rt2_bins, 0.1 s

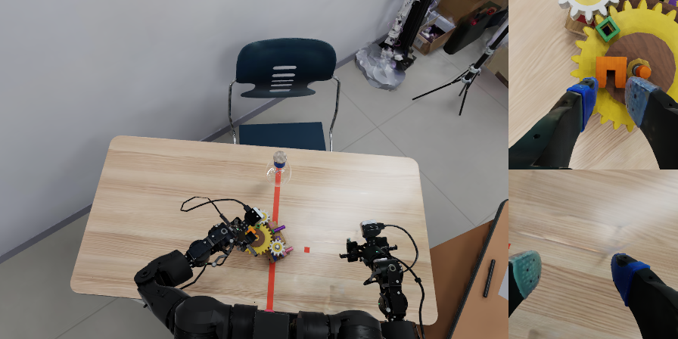R 299 -251 151, 62 16 -77, 24 -97 0, 50. L 301 85 108, 34 -33 -88, -69 -72 0, 21. Camera -28 50 1249, 44 3 -90, 9 -100 1

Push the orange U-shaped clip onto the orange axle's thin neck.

0 128 128 128 128 128 128 118 129 130 129 129 127 130 255
